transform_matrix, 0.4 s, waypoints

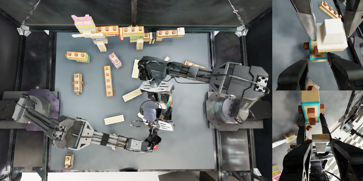R 25 -131 113, -64 -42 -64, -14 -77 63, 30. L 5 -162 47, 76 -47 -45, -13 -78 61, 31. Camera 0 0 850, 11 -2 -99, 0 -100 2
right matrix: 0.756 -0.135 -0.641 0.025 -0.491 -0.765 -0.417 -0.131 -0.434 0.629 -0.645 0.113; gripper: 0.030
left matrix: 0.636 -0.125 0.761 0.005 0.408 -0.783 -0.470 -0.162 0.655 0.610 -0.447 0.047; gripper: 0.031

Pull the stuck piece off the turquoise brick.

right matrix: 0.757 -0.139 -0.639 0.025 -0.489 -0.769 -0.412 -0.126 -0.434 0.624 -0.650 0.116; gripper: 0.000
left matrix: 0.636 -0.126 0.762 0.006 0.415 -0.776 -0.475 -0.162 0.651 0.618 -0.441 0.062; gripper: 0.000
